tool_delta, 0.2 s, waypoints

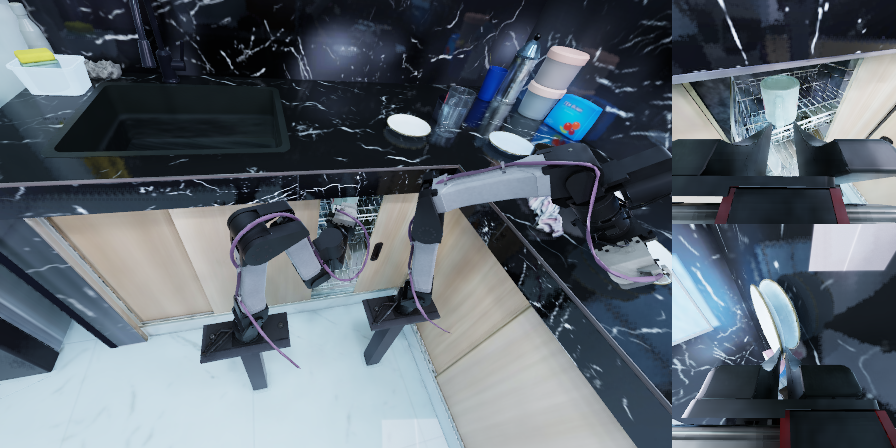R 605 358 365, 80 59 -12, -58 81 10, 6. L 93 603 616, 17 -16 97, 99 1 -17, 33. Camera 416, 8 72 69, 99 -11 0

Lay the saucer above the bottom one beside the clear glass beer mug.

R500487490504500499494 L500500500500500500501
